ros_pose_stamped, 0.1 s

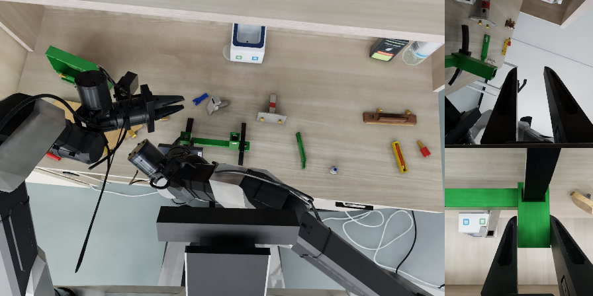R 352 97 56, 70 -6 -72, 8 100 -1, 26. L 409 101 175, 34 -90 -28, 34 -16 93, 22. Camera 152 -2 830, 23 0 -97, 2 -100 0
right_pose: {position: {x: 0.3521, y: 0.0965, z: 0.0563}, orientation: {x: 0.035, y: 0.926, z: -0.018, w: 0.376}}
right_gripper: {position: 0.0259}
left_pose: {position: {x: 0.4091, y: 0.1014, z: 0.1749}, orientation: {x: 0.761, y: 0.245, z: 0.029, w: 0.600}}
left_gripper: {position: 0.0217}

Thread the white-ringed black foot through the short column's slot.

right_pose: {position: {x: 0.3513, y: 0.0969, z: 0.0478}, orientation: {x: 0.035, y: 0.927, z: -0.020, w: 0.373}}
right_gripper: {position: 0.0000}
left_pose: {position: {x: 0.4091, y: 0.1015, z: 0.1750}, orientation: {x: 0.761, y: 0.245, z: 0.029, w: 0.600}}
left_gripper: {position: 0.0226}
